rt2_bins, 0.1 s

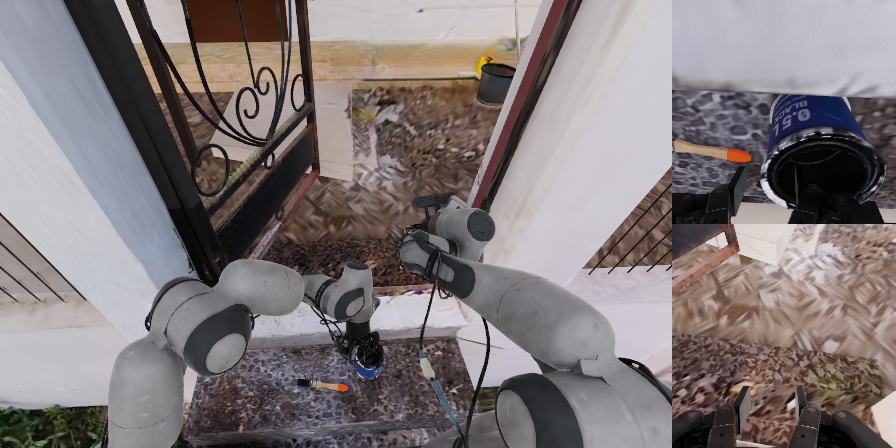R 599 -342 393, 68 10 -72, 14 -99 0, 44. L 311 -134 88, -39 -1 -92, 4 -100 -1, 47. Camera -83 -32 1122, 70 -5 -71, -6 -100 0

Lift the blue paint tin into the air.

0 128 128 128 128 128 128 129 128 128 128 128 128 128 119
